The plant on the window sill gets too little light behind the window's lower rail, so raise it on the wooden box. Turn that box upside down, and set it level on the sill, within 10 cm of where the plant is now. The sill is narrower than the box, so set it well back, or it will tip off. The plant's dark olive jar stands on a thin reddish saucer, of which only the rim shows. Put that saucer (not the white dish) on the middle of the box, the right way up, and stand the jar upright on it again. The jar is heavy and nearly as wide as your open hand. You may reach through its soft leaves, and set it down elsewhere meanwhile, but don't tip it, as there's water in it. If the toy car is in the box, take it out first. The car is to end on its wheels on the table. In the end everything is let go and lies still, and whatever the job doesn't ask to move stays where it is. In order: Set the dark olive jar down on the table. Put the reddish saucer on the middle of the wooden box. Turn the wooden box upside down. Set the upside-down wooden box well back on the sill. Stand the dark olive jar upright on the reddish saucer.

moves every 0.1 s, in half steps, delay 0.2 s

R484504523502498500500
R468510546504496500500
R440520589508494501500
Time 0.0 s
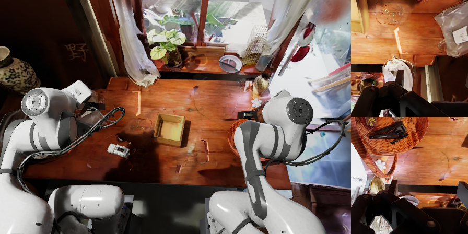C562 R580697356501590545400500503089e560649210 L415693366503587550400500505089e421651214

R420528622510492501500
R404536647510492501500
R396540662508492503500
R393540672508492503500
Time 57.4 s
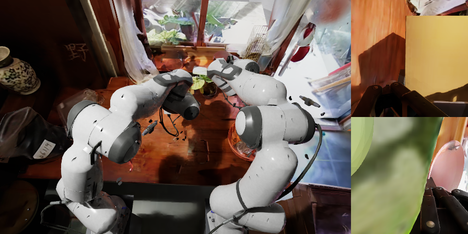C562 R574737459492572569492431572003e572640319 L504745432485554583495416554084e452638313

L510452551560502503490
L509452555560504503490
L511454559560506503490
L512462575550512502490
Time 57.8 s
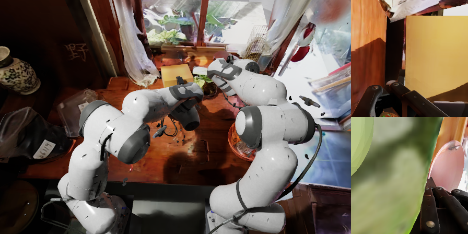C562 R574737459492572569492431572003e572640319 L504743438482528594498404528084e458642315

L514468592540518499490
L512468575528516498490
L509470583518518498490
L511472587512522497490
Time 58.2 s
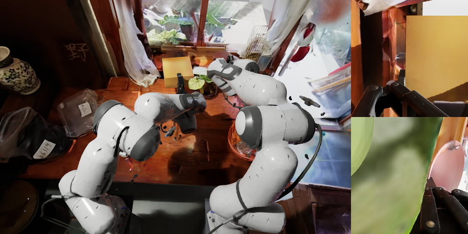C562 R574737459492572569492431572003e572640319 L505743447487507599501400507084e464649320

L510470573508520497490
L506482577504520496490
L505490581504520496490
L508498579502518496490
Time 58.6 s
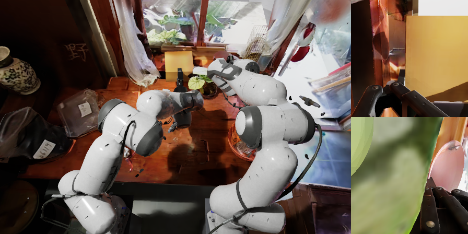C562 R574737459492572569492431572003e572640319 L506743457495502600502400502084e465655325

L506506577502514496490
L508512571502510496490
L510514567504508496490
L511510559504506496490
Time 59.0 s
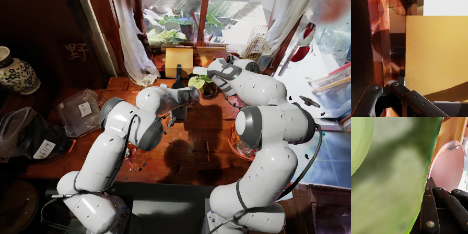C562 R574737459492572569492431572003e572640319 L506747466501502600502400502084e465660330

L510506553502506496490
L508500543502506498490
L507494539502506498490
L507490535502504498490
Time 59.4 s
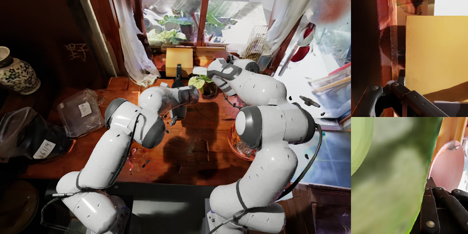C562 R574737459492572569492431572003e572640319 L507753473502502600501400502084e466668335

L505488531502504496490
L505488531
L504490528
L504490528
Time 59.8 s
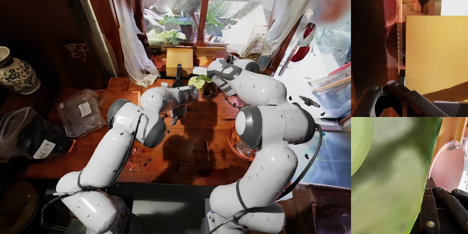C562 R574737459492572569492431572003e572640319 L507756476502501600502400501084e467672337

L502490526
L502488522
L502488520
L503490514
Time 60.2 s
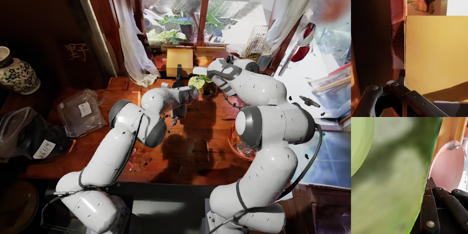C562 R574737459492572569492431572003e572640319 L507759478502501600501400501084e467676338

L501494512
L499498510
L499502510
L499506508
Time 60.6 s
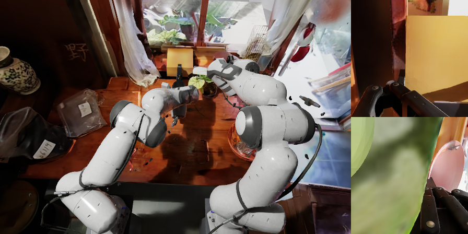C562 R574737459492572569492431572003e572640319 L508760479502500600500400500084e467677339

L499510508
L498510506
L498508504
L498508504
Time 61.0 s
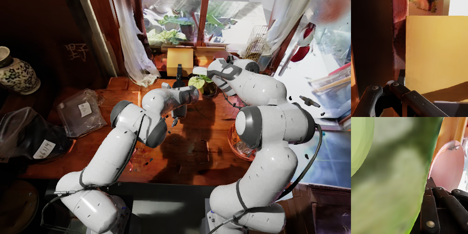C562 R574737459492572569492431572003e572640319 L508760479502499600500400499084e467678339

L498508504
L498508504
L498508504
L498508504
L498508504
L498504502
L498502498
L498502498498504502514
L498502498498504502505
L498502498498504502505
hold
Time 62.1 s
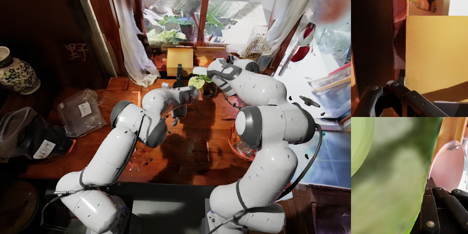C562 R574737459492572569492431572003e572640319 L508760479502499600500400499086e467679339

L498496500
L496496500
L496498498
L496498498
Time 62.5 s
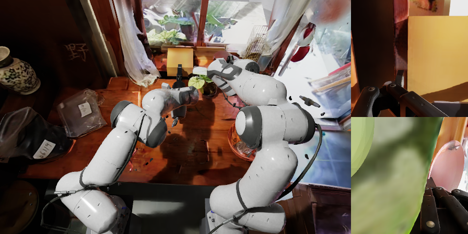C562 R574737459492572569492431572003e572640319 L508761479503499600501400499089e467679339

L496498498
L496498498
L496498480
L495498463
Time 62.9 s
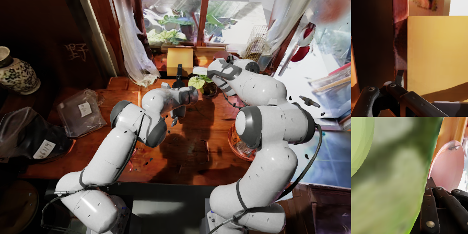C562 R574737459492572569492431572003e572640319 L508761479504499600501400499089e467679340

L494496449
L495492441
R475500506 L491482437
R451500514500498500498 L487472435
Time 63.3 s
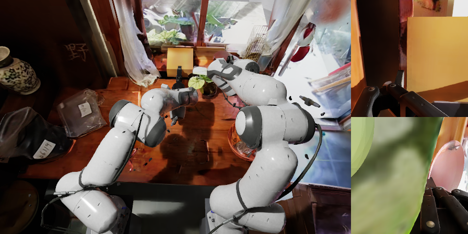C562 R574737459492572569492431572003e571640319 L508762476504502600500400502089e466676339

R407498528500496500498 L470448423506500500500
R376496542502494500498 L453428414506500500500
R349496552502492500498 L418410403504496500500
R339496559502492498498 L388398394502492500500
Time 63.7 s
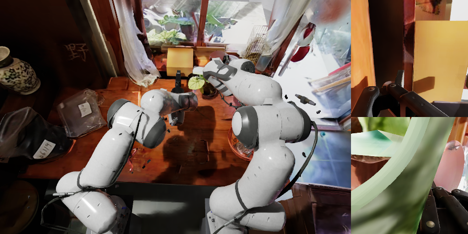C562 R566737460490572568491431572003e568641320 L506762467505503600500400503089e466669335

R338498563502492498498 L360398394500488500500
R338498567500492498498 L346402395498484500500
R352502564500494498498 L340408396496482500500
R368504561500494498498 L338412400496482500500
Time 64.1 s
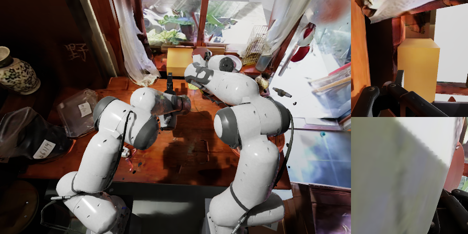C562 R540737466487572569487430570003e555644324 L491753455501506600500400506089e460653327

R397518556 L337416404496482500500
R418532549 L339416406494482500500
R444536542 L352422418494484500500
R457536535 L370426425496486500500
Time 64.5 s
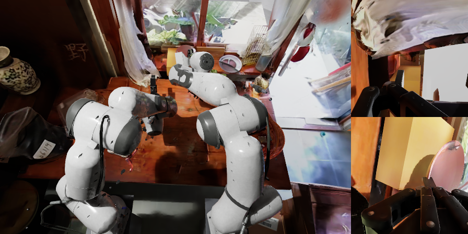C562 R519738472484571568485430570003e544650327 L467744442492511599499401511089e448639316

R474520528 L400436444498488502500
R484504523 L427446460500492502500
R493492517 L458460478502494504500
R495488514 L479468492
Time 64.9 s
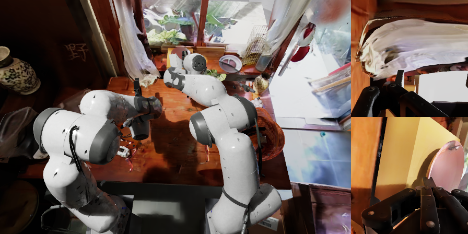C562 R513745475485572568485430570003e539656331 L449737431486515598497401515089e437630305

R495488510 L490476503
R493492507 L491478509
R494494505 L493480511
R494498503 L493478511
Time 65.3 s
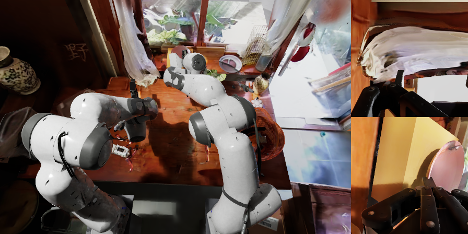C562 R514744477485571569485430570002e539657331 L446735428485516598496401516089e433628301

L493480511
L495482510
L499488508
L504494504
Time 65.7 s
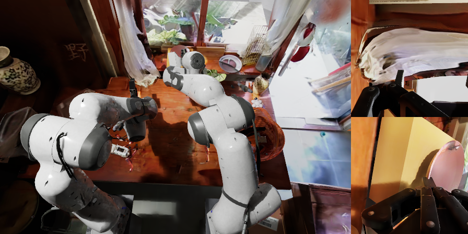C562 R512743477485572568485430570002e538657331 L445734428484515598498401515089e433627301

L504500502
hold
hold
L498504502
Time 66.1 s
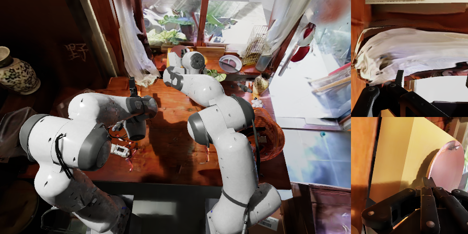C562 R513744477485572568485430570002e538658332 L445732429484514598498401514089e433627300

L498504502
L498504502
L500504502
L500504500
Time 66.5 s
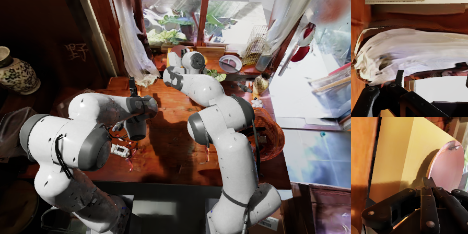C562 R513744477485572568485430570003e538658332 L445732429483514598498401514089e433627300

L500504500
hold
hold
hold
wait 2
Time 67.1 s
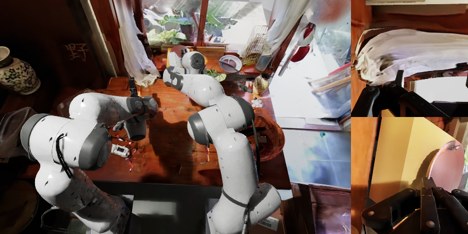C562 R513744477485572568485430570003e538658332 L445733429483514598499401514089e433627301

R500506498498500500498
R502512498496500500498
R502516498
R504518498494500500498
R506522500
R506522502
R506516504
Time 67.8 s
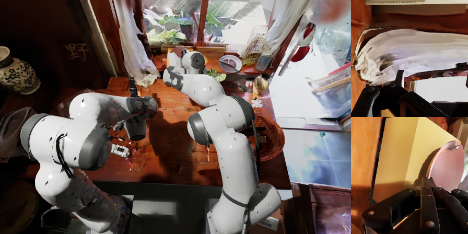C562 R512745476485573566484432572003e538658332 L445733429483514598499401514089e433627301

R503512506
R501508506500500500514
R501504506500500500513
R501504506500500500512
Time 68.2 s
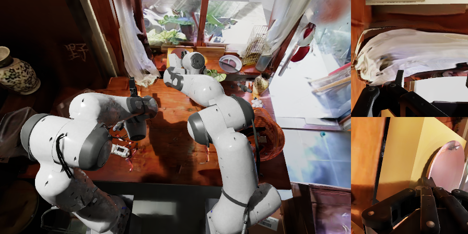C562 R513747476485574565484433572003e538658332 L445733429483514598499401514089e433627301

R501504506
R501506506
R502504504
R500504504
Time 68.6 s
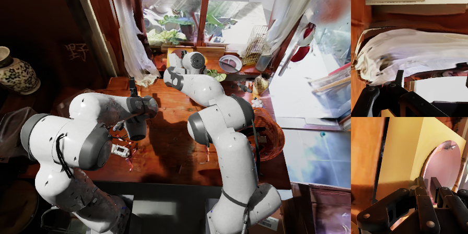C562 R513747476485574566484433572016e538658332 L445733429483514598499401514089e433627301

hold
hold
hold
hold
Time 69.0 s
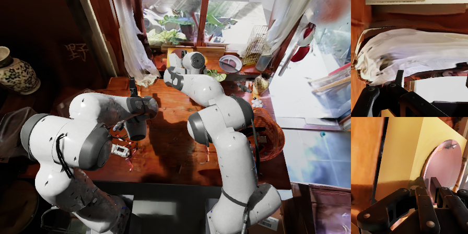C562 R513748477485574566484433572015e538659333 L445733429483514598499401514089e433627301

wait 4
R503480484
R507458468
R514442453500494494500
R522432434501490490500
R537446419502472474519
R550464410505456458519
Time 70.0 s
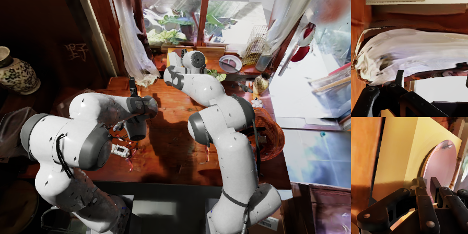C562 R513744476485573566483432571015e539657331 L445733429483514598498401514089e433627301

R566486407508444447530
R578500410511438439522
R589518421513436435523
R596530430516436431515
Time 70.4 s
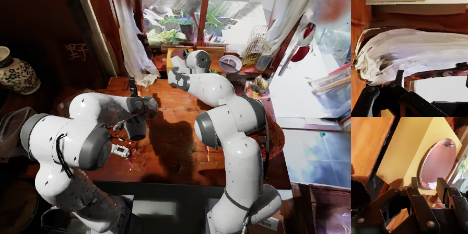C562 R519739469486574565457436564039e544649326 L445733429483514598498401514089e433627301

R599538438518436429519
R601542444518436429510
R599544448518436429520
R598542452518438429511
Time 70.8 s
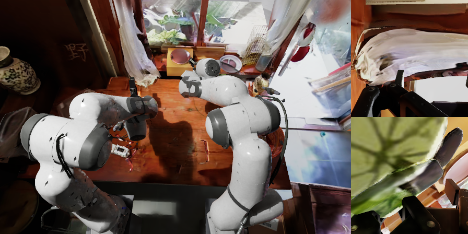C562 R533744463490574566421454540063e552645325 L445733429483514598498401514089e433627301

R588538457517442435517
R579536462517446439510
R559528471514458453510
R544520476511468463500
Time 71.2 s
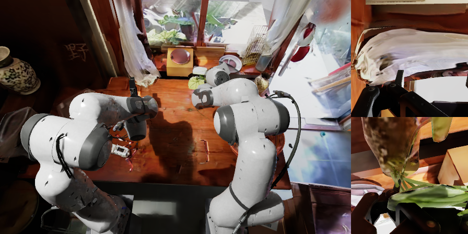C562 R548751458495572570402482511082e558646326 L445733429483514598498401514089e433627301

R523508484508478477500
R509498487507486487500
R505494490507492491500
R503494490506494495500
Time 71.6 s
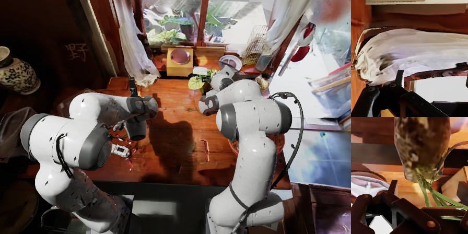C562 R555755455496570571400498496089e560647327 L445733429483514598498401514089e433627301

R505494488504494494500
R505496488504494494500
R505496490504496496500
R505496492
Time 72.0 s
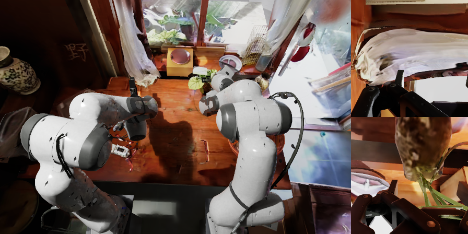C562 R555755455495569572400500494089e560647327 L445733429483514598498401514089e433627301

R502496494
R502496496
R500496498
R500496498
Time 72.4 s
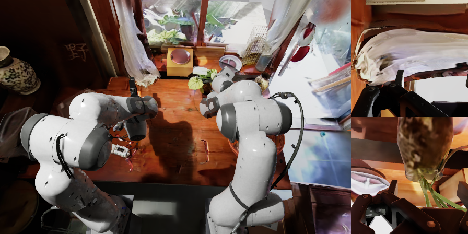C562 R555755454495568573400501492089e560647327 L445733429483514598498401514089e433627301

R500496498
R500496498
hold
hold
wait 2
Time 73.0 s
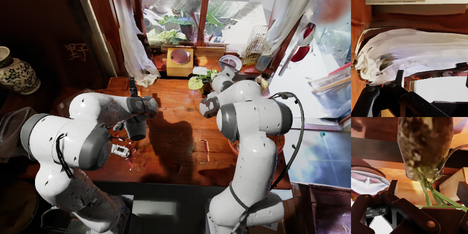C562 R555755454495568573400501492089e560647327 L445733429483514598498401514089e433627301

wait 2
R499516516
R498530528498502502500
R498532530
R497540540
R496542546
R496540548
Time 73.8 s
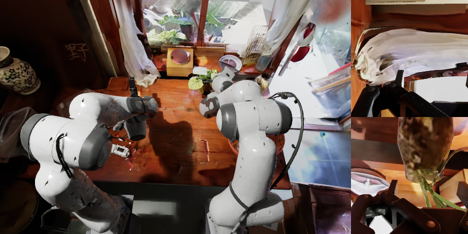C562 R555756454495568573400501492089e560647328 L445733429483514598498401514089e433627301

R496534544
R497532542
R497528540
R497528538
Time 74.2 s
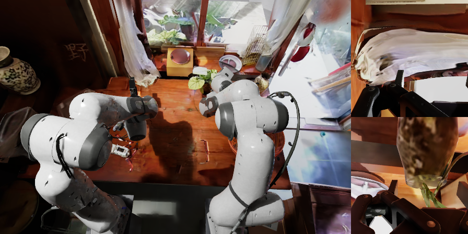C562 R555759457495569573400502492089e560651331 L445733429483514598498401514089e433627301

R495528536
R495528536
R495530536
R495526532
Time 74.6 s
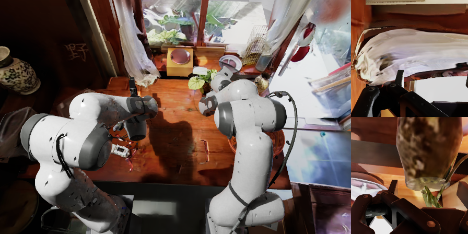C562 R555761460496569573400502492089e560653333 L445733429483514598498401514089e433627301

R496522528
R498518524
R498516522500504504500
R499514518500504504460
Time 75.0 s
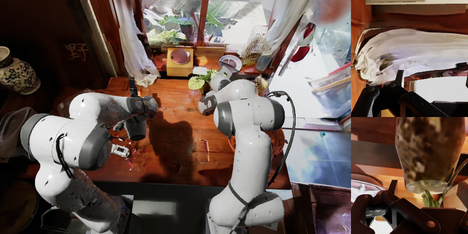C562 R555763462496569573400502492089e560655334 L445733429483514598498401514089e433627301

R497512512500504502460
R498506506500502502460
R498502502500500500460
R498498498500500500460
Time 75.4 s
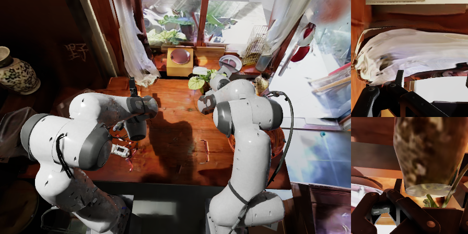C562 R555765464496569573400501493074e560657336 L445733429483514598498401514089e433627301

R498498498500500500460
R498498498500500500460
hold
hold
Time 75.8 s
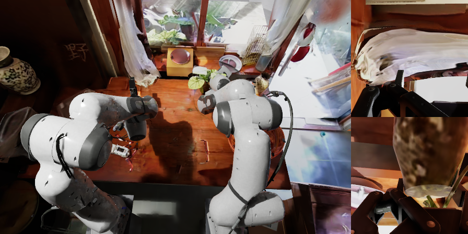C562 R555765464496569573400501494071e560657336 L445733429483514598498401514089e433627301

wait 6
R498478498
R498456498
R498426498
R498398500
R496354504
R494324501
R498352498
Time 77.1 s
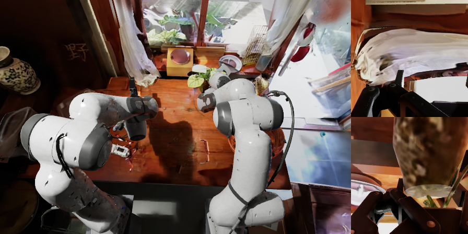C562 R554761465496570572400500494071e560654334 L445733429483514598498401514089e433627301

R499346494
R501344490
R497332494
R492318497
